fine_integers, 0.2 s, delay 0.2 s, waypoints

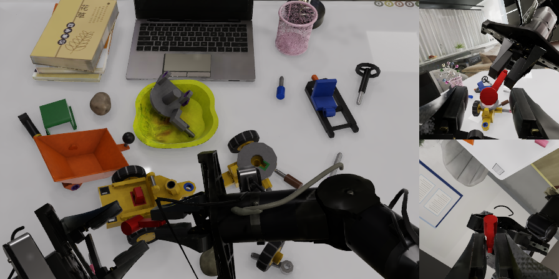R 218 15 235, 8 95 -30, -75 -14 -65, 7. L 212 65 225, 57 -81 10, -76 -57 -30, 42. Camera 6 -37 726, 56 -1 -83, -1 -100 0
21753,1478,23540,-17113,8414,5073,734,21198,6494,22480,14848,-10880,19268,4197

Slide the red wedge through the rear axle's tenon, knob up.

21767,1453,23511,-17159,8345,5162,0,21198,6494,22480,14856,-10867,19321,0
